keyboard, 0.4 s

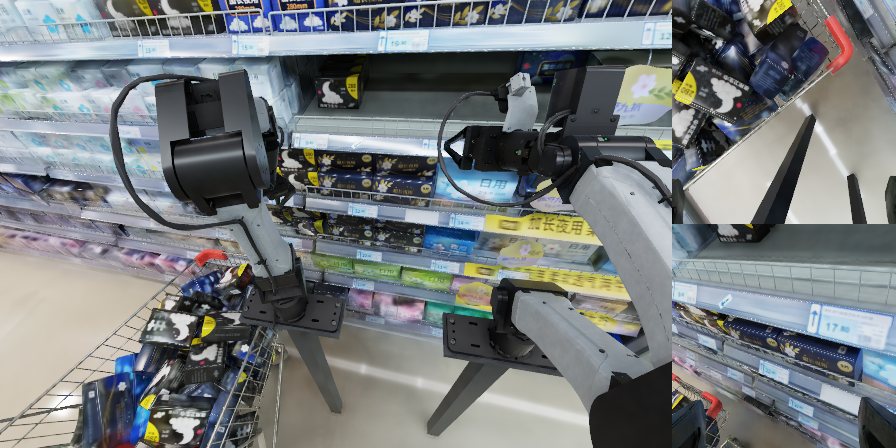R 206 316 461, -38 41 83, 92 29 28, 75. L -230 479 502, -32 95 1, 72 23 66, 98. Camera 404, -7 73 68, 99 10 0

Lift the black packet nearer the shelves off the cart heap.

R> a55 f12 w4 i16 q10 j7 x1 L> a47 f94 s32 k2 q25 j7
